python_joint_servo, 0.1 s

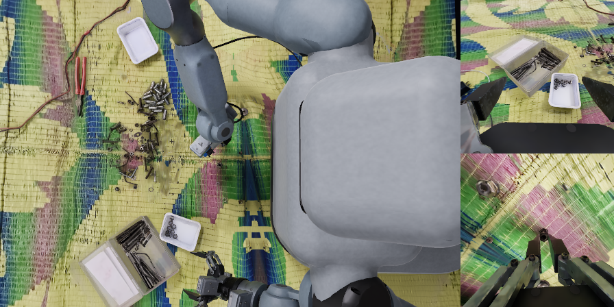R joints 2 66 -108 98 108 -21 39, 211 -111 28, -1 0 -100, 75 -66 -1, 13. L joints 119 -65 -40 -120 -20 10 4, 292 282 223, 79 -14 -59, -18 -98 -1, 101. Camera 174 20 1358, 0 -6 -100, -100 0 0
right.servo_j([0.028, 1.153, -1.887, 1.706, 1.878, -0.370, 0.674])
right.gripper.move(0.013)
left.servo_j([2.073, -1.139, -0.690, -2.098, -0.352, 0.182, 0.068])
left.gripper.move(0.101)

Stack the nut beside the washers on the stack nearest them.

right.gripper.move(0.006)
